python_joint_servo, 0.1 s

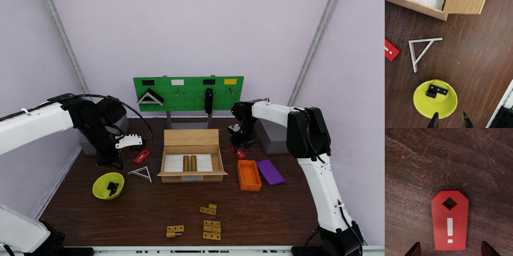R joints 21 137 117 -67 -1 -5, 445 -235 37, 3 2 -100, 43 -90 -1, 62. L joints -31 83 77 -75 6 39, 228 243 188, 8 -17 -98, -95 -32 -2, 24. Camera -162 2 664, 77 0 -63, 0 -100 0
right.servo_j([0.360, 2.396, 2.042, -1.171, -0.015, -0.087])
right.gripper.move(0.062)
left.servo_j([-0.543, 1.452, 1.342, -1.302, 0.102, 0.686])
left.gripper.move(0.024)

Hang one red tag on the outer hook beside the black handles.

right.servo_j([0.358, 2.412, 2.006, -1.130, -0.018, -0.090])
